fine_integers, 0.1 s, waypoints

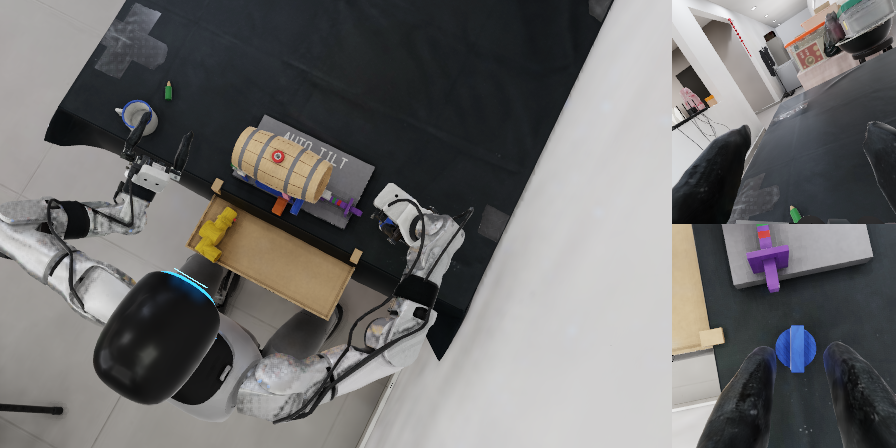R 347 -160 84, 8 49 -87, 99 -15 0, 28. L 278 253 175, 98 11 16, 17 -87 -46, 67. Camera 101 -177 1220, 16 9 -98, 49 -87 0
34673,-15986,8415,-20842,-17922,-5613,2823,27822,25350,17530,-17638,3343,-20101,6701

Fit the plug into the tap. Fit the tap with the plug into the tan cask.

34627,-15952,8345,-20801,-17813,-5694,2900,26730,25215,14835,-19644,2541,-18766,6715
